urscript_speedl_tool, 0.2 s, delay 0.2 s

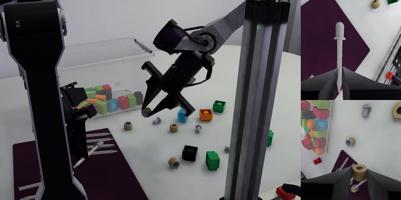R -5 430 782, -56 82 12, 65 53 -54, 20. L -141 436 605, 44 87 -22, 79 -49 -37, 5. Camera 518, 0 46 89, 100 0 0

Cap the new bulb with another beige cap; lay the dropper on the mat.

speedl(in_tool([-0.135, -0.014, 0.040, 0.31, -0.04, -0.26]), a=5) # right
rq_move(255) # right
speedl(in_tool([0.000, 0.000, 0.000, 0.00, 0.00, 0.00]), a=5) # left
rq_move(255) # left
